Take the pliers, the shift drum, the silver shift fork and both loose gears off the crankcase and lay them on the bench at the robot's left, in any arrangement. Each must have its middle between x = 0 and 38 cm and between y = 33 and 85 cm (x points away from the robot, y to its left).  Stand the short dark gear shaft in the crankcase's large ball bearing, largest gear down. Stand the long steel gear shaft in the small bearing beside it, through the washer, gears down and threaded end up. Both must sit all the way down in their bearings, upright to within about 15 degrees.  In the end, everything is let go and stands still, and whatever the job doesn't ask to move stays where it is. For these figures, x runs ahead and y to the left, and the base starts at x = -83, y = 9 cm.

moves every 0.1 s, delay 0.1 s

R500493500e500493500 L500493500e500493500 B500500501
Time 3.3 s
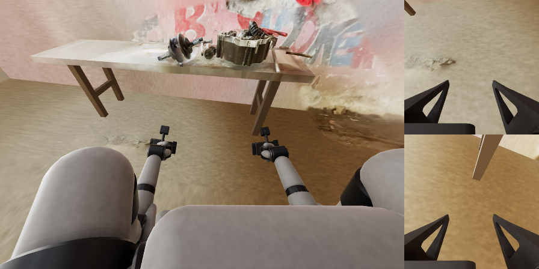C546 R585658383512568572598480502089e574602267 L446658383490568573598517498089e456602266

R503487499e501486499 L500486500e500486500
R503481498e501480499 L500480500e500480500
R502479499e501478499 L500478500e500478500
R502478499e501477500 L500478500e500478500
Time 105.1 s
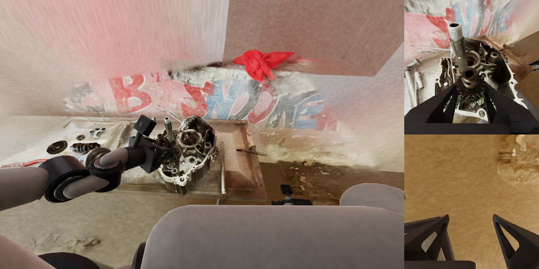C546 R605697306520595524598483486089e573607229 L470591324551552568580500440047e418506235

L499502499
L499502499
L499502499
L499502499
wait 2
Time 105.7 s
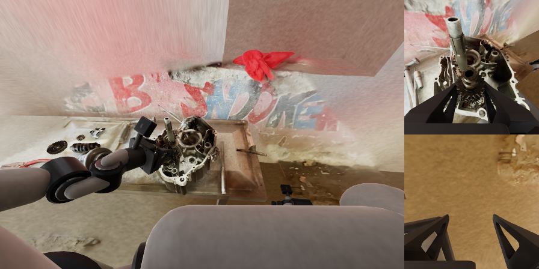C546 R605697306520595524598483486089e573607229 L470592324551552568580500440047e418506236

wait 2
L501501501
L502502502
L502504502
L501505501
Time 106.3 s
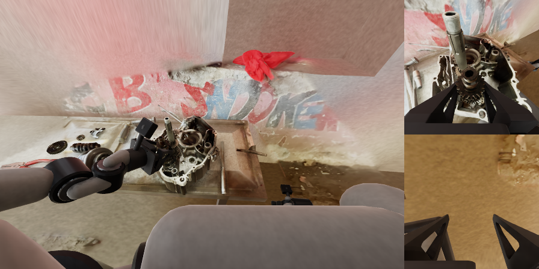C546 R605697306520595524598483486089e573607229 L470593324551553568580500440047e418506238

L500504501
L500505501
L501505501
L501504500e496505502
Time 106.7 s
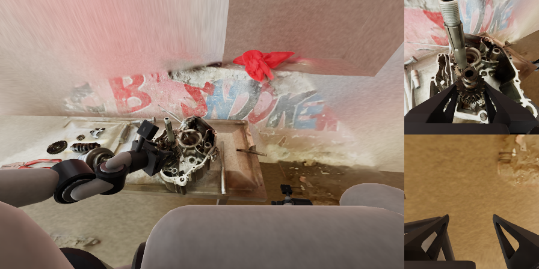C546 R605697306520595524598483486089e573607229 L470595324551553568580500440047e417507241

L501502500e496504499
L499503498
L499505499
L501504501
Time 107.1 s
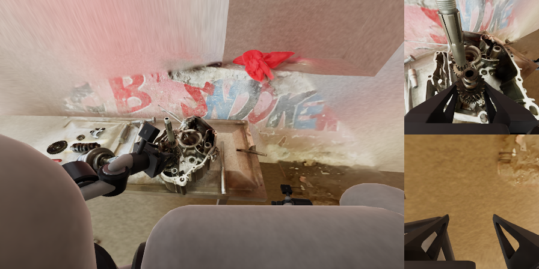C546 R605697306520595524598483486089e573607229 L470597324551553568580500440047e416509242

L500503501
L501502501
L501505501
L501504501
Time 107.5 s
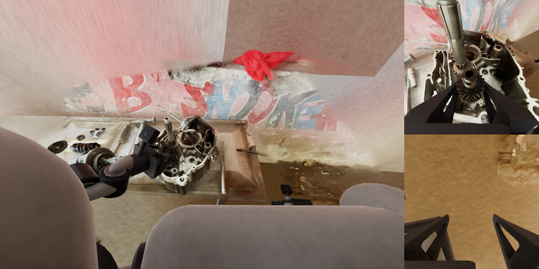C546 R605697306520595524598483486089e573607229 L470599324551552569580500440047e416510243

L500500500500500500490
L500500500
hold
L499502499
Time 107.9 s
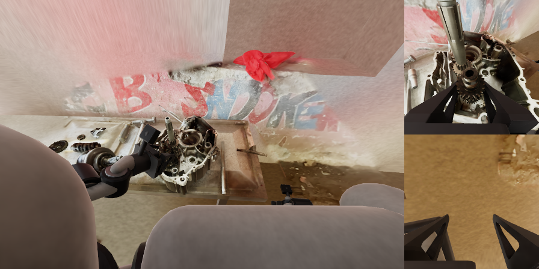C546 R605697306520595524598483486089e573607229 L471599325551551569580501440047e416510244

L499502499
L499502500499500500516
L499501500500500500516
L500500500500500500514
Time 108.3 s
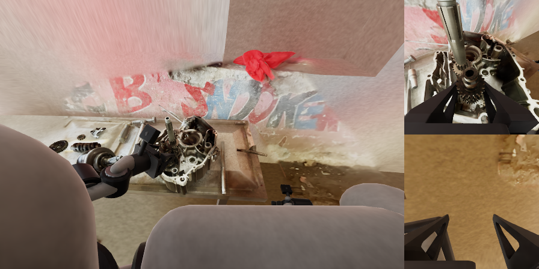C546 R605697306520595524598483486089e573607229 L471598325552551569580500440052e416510244

L497502499
L497504497
L498503498
L499502498
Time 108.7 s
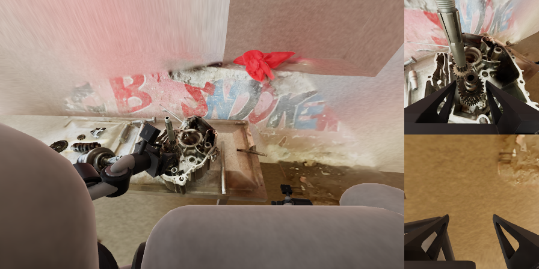C546 R605697306520595524598483486089e573607229 L471598326552550570580501440060e416510244

L496496492
L492491487
L487482479
L484473477
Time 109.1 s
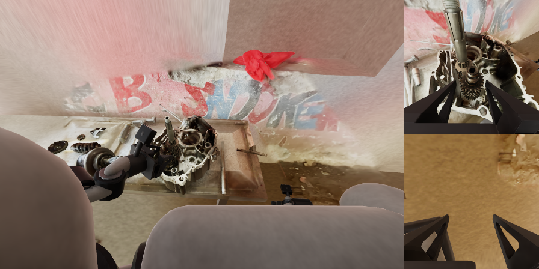C546 R605697306520595524598483486089e573607229 L468595321552551569580501440060e418508235

L483465478
L485461481
L489465485
L490471488e525495458
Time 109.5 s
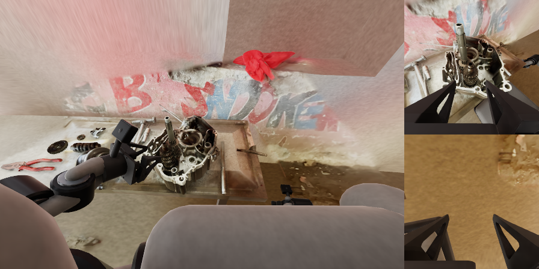C546 R605697306520595524598483486089e573607229 L462583312551551569580500440060e425504213

L493478493e519496473
L497486493
L499494495
L502495499
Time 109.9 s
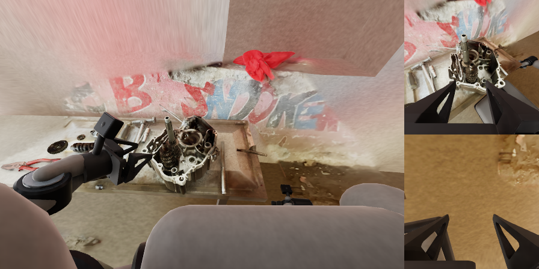C546 R605697306520595524598483486089e573607229 L459578310551551570581500441060e431504203

L503497500
L503497500
L503497500
L503497500
L503497500
L501498500
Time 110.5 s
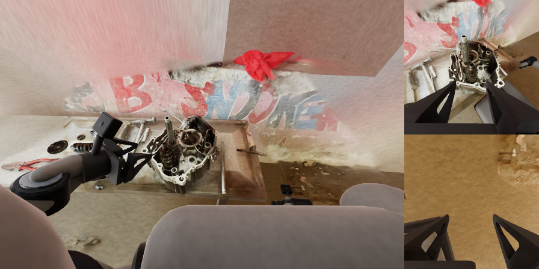C546 R605697306520595524598483486089e573607229 L460577310551550570580500441060e431504203

hold
hold
hold
hold
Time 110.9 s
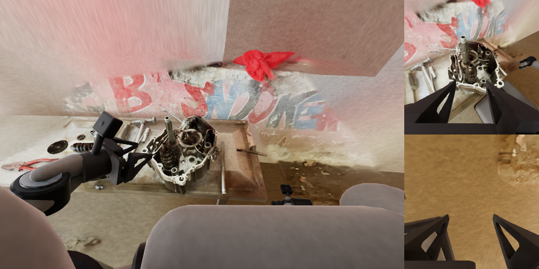C546 R605697306520595524598483486089e573607229 L460577310552550569580500440061e431504202

hold
hold
hold
hold
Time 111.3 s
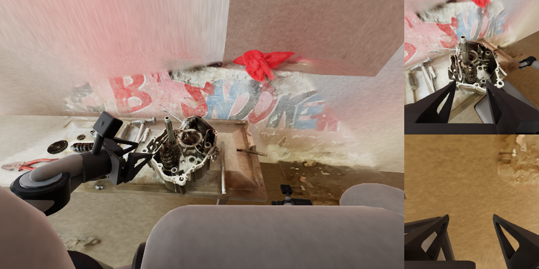C546 R605697306520595524598483486089e573607229 L460577310552550569580500440061e431504202

hold
hold
hold
hold
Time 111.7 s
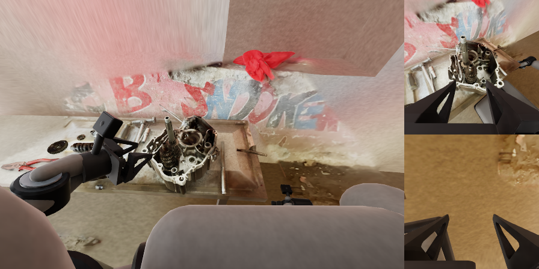C546 R605697306520595524598483486089e573607229 L460577310552550569580500440061e431504202

done
